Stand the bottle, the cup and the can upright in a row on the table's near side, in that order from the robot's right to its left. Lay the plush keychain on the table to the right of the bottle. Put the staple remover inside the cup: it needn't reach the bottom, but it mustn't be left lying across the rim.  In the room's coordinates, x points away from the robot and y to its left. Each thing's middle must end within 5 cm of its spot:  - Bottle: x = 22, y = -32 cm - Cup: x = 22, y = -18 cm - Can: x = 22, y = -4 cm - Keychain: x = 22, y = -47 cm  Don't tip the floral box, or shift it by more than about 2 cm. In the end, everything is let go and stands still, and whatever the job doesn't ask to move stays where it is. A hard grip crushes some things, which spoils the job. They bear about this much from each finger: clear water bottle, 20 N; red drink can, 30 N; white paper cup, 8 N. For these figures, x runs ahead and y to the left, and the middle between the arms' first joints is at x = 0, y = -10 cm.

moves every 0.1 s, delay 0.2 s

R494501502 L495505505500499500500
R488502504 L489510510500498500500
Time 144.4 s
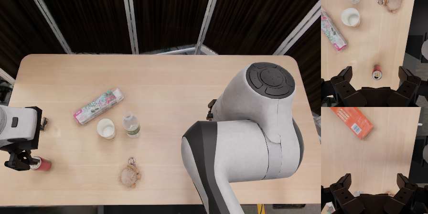C568 R538647284499600501507501400085e548562166 L414646275502600499510499401085e424562157

R471504510499495501500 L479520519501488498500
R461505515499492502500 L474526525502479497500
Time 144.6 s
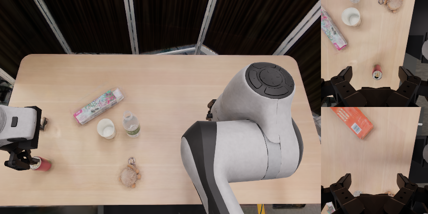C568 R536647285499600501507501400085e548562167 L412647276502600500512499401085e424561160

R450506519498485504500 L473526526503474497500
R448506520497481505500 L476524524503473497500
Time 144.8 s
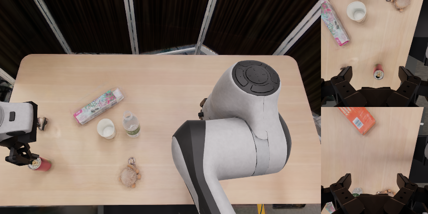C568 R528649287498600500514500401085e549560171 L407652281504600501528500404085e424558166

R445506521496479507500 L478522524504473497500
R445506522496479506500 L476523523504472497500
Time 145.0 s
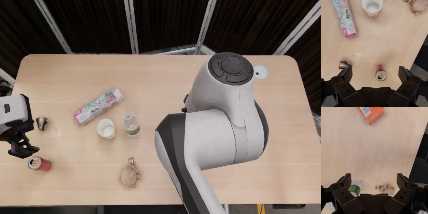C568 R520650290496600498524500403085e549558177 L403657285505600504542501409085e424557171

R445507521497478506500 L476525524503472496500
R445507520497478506500 L476524524503472496500
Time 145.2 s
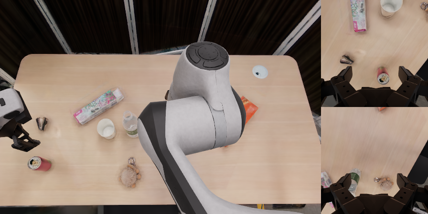C568 R509651294492600495539498408085e548555187 L398661289506599508560502420085e423555177

R447506520497480506500 L476523525503472497500
R449506520496481506500 L476523524504472497500
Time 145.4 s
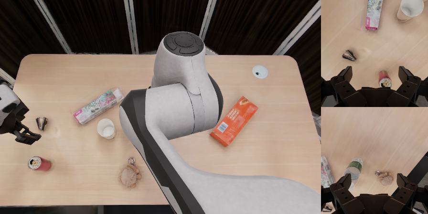C568 R497653298489599491554498416085e546554197 L392666294507599511576502435085e422554184

R455504516497486504500 L476524524503476497500
R463503514498492502500 L474525525503479497500
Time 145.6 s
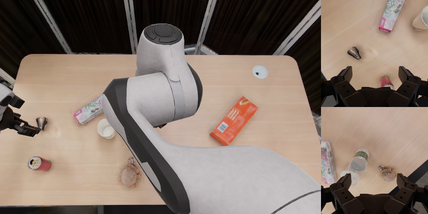C568 R486654302486598487566499425085e542554206 L387671299507599515588502452085e420554192

R477501509500496501500 L480520520501488499500
R485501505 L488513514501496500500
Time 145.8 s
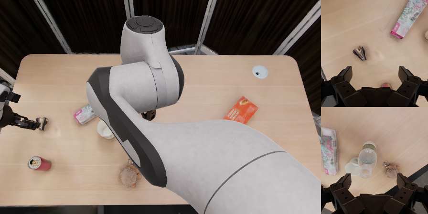C568 R477655305485598484572500431085e539555214 L382676303506598519595500468085e418554199

R494501502 L496504505
R497501501 L498500502
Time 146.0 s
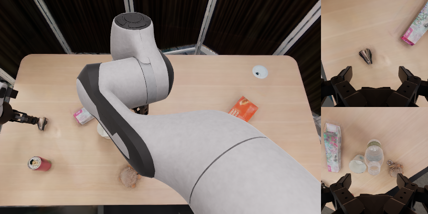C568 R473656307485597484574500433085e537556217 L378680307505598520597500475085e415555205

hold
hold
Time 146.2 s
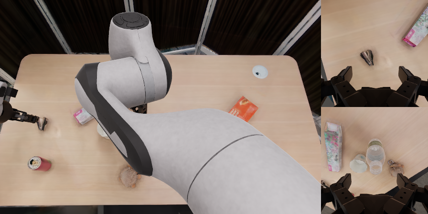C568 R472656307485597484574500433085e537556217 L377680308505598520597500475085e415555207

hold
R499506498500500500465 L500506500
R500513495500500500465 L499511500499499500500
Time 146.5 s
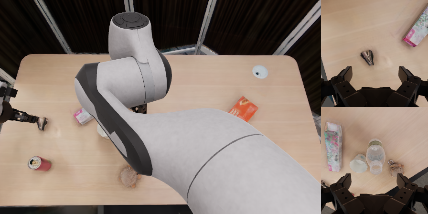C568 R472656307485597484574500433085e536556217 L377680308505598520597500475085e415555207

R500517495500500500468 L496522499499492500500
R500516496500500500477 L494530498498485500500
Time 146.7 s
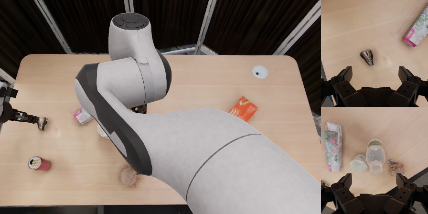C568 R472658306485597483574500433074e536556218 L377682307505598520597500476085e414556208

R499510499500500500486 L493537497498481501500
R499508500500500500495 L493538497497480501500
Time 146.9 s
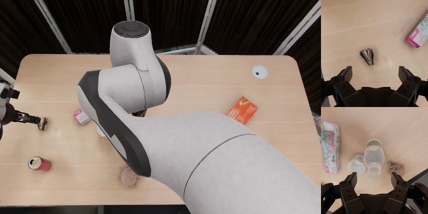C568 R472661305485597483574500432060e536556218 L376686307504598519599499483085e413556211

R500505500 L494533498498483501500
R500504500 L495528498498486501500
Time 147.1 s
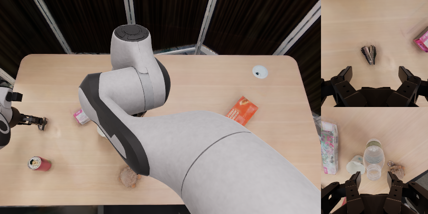C568 R472663305485597483574500432050e536556219 L375696306501599517600499502085e411559218

R500502500500500500475 L496518500499492501500
R499501500500500500475 L497511500
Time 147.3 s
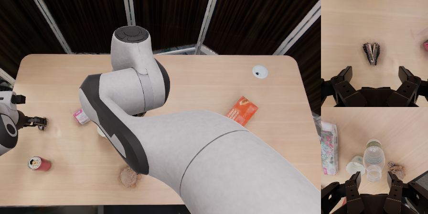C568 R472664305485597483574500432050e536556219 L374701305499599516600499510085e410560222

R500500500500500500478 L498504501
R500500500500500501487
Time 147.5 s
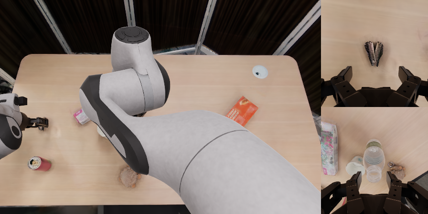C568 R472664305485597483574500432043e535556219 L373705305498599515599500514085e409562225

R500500500500500500495
hold
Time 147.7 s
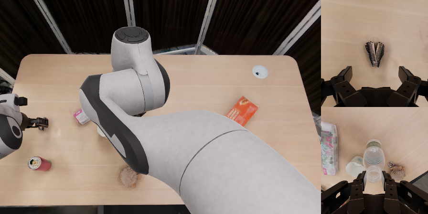C568 R472664305485597483574500432028e535556219 L373705305498599515599500514085e409562226

hold
hold
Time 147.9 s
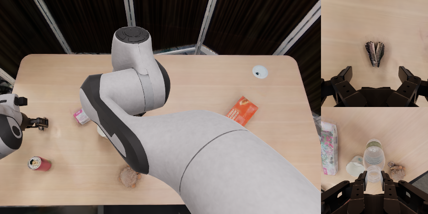C568 R472664305485597483574500432026e535556219 L373705305498599515599500514085e409562226

R500498500 L500508500500500500460
R500497500 L500517500500499500460
R500493500 L500523500500499500464
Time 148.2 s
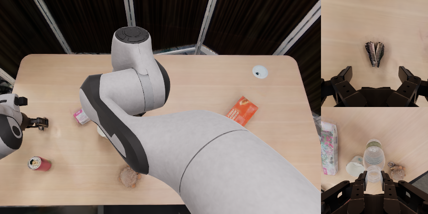C568 R472664305485597483574500432025e535556219 L373706305498599515599500514083e408562226

R500490500 L500522501501499500473
R500484500 L500514501501500500483
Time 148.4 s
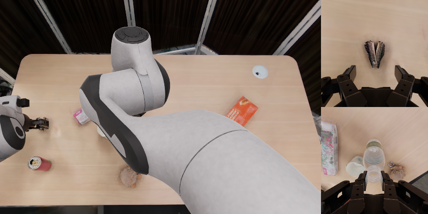C568 R472664305485597483574500432025e536556219 L373710305498599515599500515067e408564229

R500482500 L499510500500500500493
R500482500 L500505501
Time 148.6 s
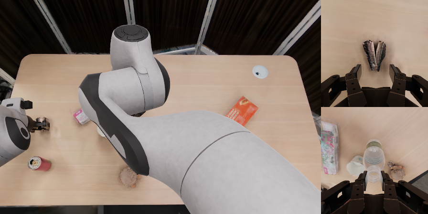C568 R472662305485597483574500432025e536556218 L373714305497599515599500516048e406566232

R501483500 L500503501
R501487500 L500502500500500500460
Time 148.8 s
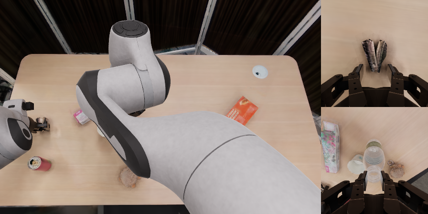C568 R472659305485597483574500432025e536556217 L373716305497599515599500515045e406567234

R501490500 L500501500500500500460
R500494500 L500500500500500500463
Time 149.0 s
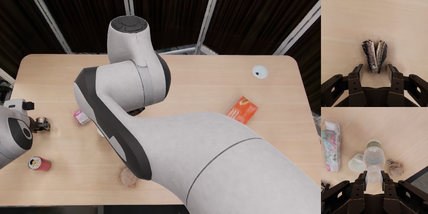C568 R472656305485597483574500432025e537555216 L373716305497599515599500516043e405567234

R500497500 L500500500500500500472
R500497500 L500500500500500500481
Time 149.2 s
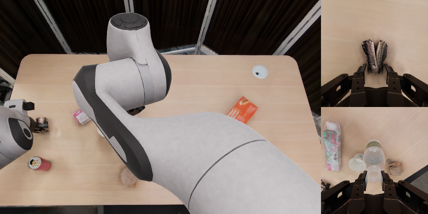C568 R472655305485597483574500432025e537555216 L373717305497599515599500516027e405567235

R500498500 L500500500500500500481
R500498500 L500500500500500500481
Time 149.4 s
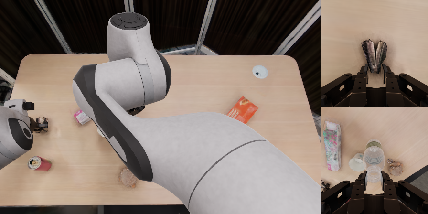C568 R472654305485597483574500432025e537555216 L373717305497599515599500516023e405567235

R500498500
R500498500
R501498500
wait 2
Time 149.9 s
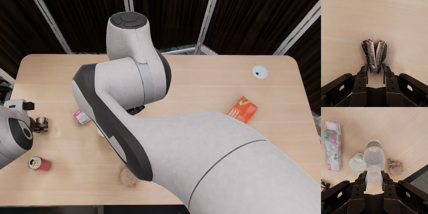C568 R472654305485597483574499432025e537555216 L373717305497599515599500516023e405567235

hold
hold
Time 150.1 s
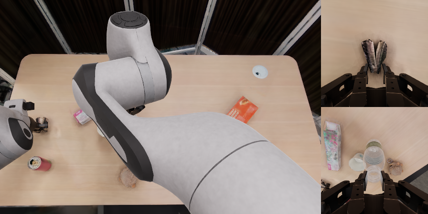C568 R472654305485597483574499432025e537555216 L373717305497599515599500516023e405567235

R507501493 L500498500
R515501487 L500497500
R533501473 L500494500
R544500465 L500492499
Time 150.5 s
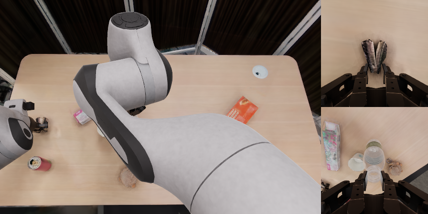C568 R474654304486597483574499432025e538555214 L373716305497599515599500516023e405567234

R553501456 L500488499
R554501454 L500486499
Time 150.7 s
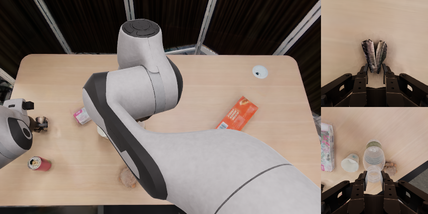C568 R481654298486598483574499432025e541554207 L373715305497599515599500515023e406567234

R554502455 L501483499
R555502456 L501481498
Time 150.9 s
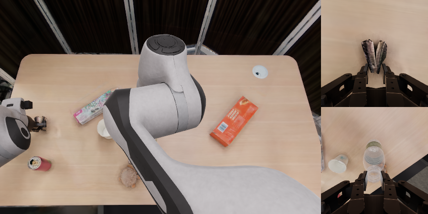C568 R492654289486597483573499432025e547554195 L373713305497599515599500515023e406566232

R555502456 L501483498
R555501455 L500485499
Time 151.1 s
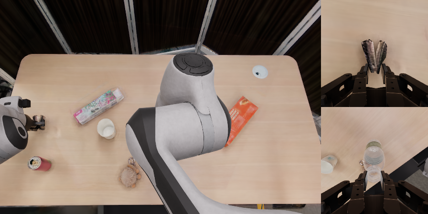C568 R504655280485597483573499432025e552556183 L373710305497599515599500515023e408564229

R549503460 L500491499
R544506464 L500493499
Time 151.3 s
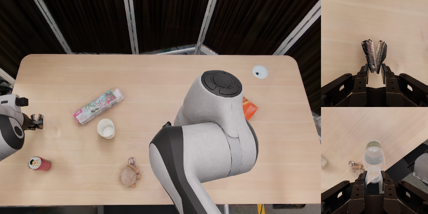C568 R515655271485597483573499432025e556561170 L373706305497599515599500515023e409562227

R528512478 L501496499
R517517487 L501498499
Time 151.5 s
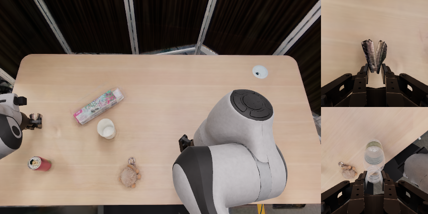C568 R525656262485597483573499432025e558568158 L373705305497599515599500515023e409562225

R505516497
R502513500
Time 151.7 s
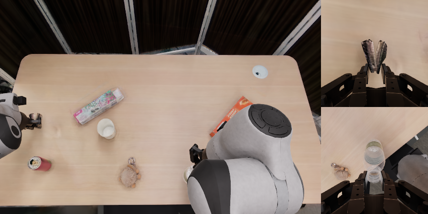C568 R531659257485597483573499432025e558572152 L373704305497599515599500515023e409562225

R500507502
R500505502
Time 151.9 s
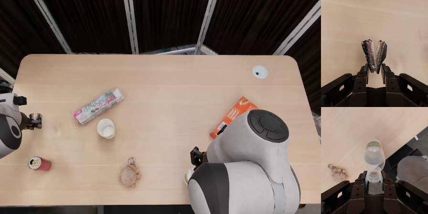C568 R531662257485597483573499432025e558572152 L373704305497599515599500515023e409562225

R500502502500499501537
R500501501500500501537
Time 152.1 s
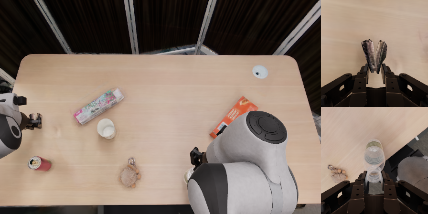C568 R531663257485597483573499432025e558572152 L373704305497599515599500516023e409561225

R500500501500500501535
R500501500500500500526
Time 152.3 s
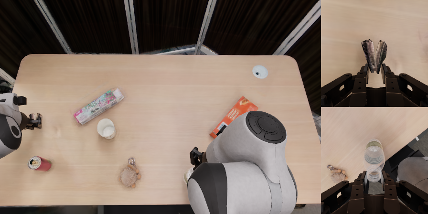C568 R531663257485597483574500433032e558572153 L373704305497599515599500516023e409561225

R500501500500500500518
R500501500500500500509
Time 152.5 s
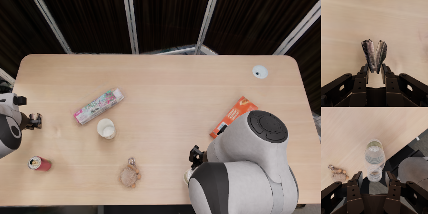C568 R531663257485597483574500432049e558572153 L373704305497599515599500516023e409561225

hold
hold
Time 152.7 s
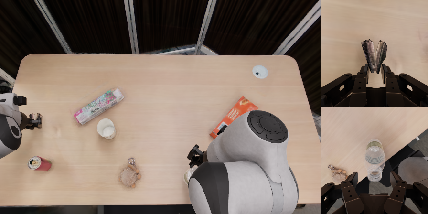C568 R531663257485597483574500432062e558572153 L373704305497599515599500516023e409561225

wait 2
R500493500 L503492500
R500485500 L506484500499500499490
R490481500500501500523 L524475498492500498490
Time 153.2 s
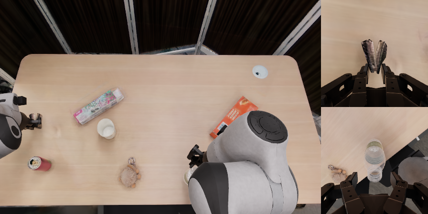C568 R531663257485597483574500432062e558572152 L373704305497599515599500516023e410561224

R480483499500502499523 L539472497484500498490
R461500498500508498521 L550475499476500497490
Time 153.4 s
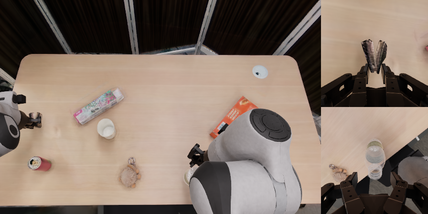C568 R531660258484597484574500432063e559572152 L376700305498599513599500516023e411560221

R450513498501515497512 L549480501473500496490
R442525499502521495500 L546486500471500495490
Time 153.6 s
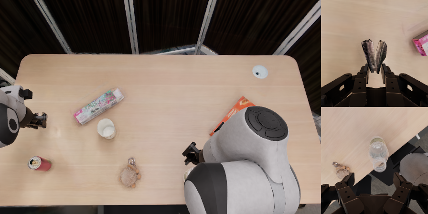C568 R526657258485598484571500430077e559572152 L385694304500600499599500515023e414558218

R441528499502524494500 L547486501471500496490
R441528500502524495500 L550483501471500496490
